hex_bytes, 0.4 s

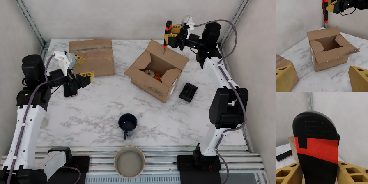R 150 627 652, -90 4 44, 44 1 90, 39. L -177 611 447, 82 18 55, 56 0 -83, 67. Camera 973, 2 87 49, 100 -3 0

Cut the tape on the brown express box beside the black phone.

8008048028018067F5FFF8008008008008008004A0
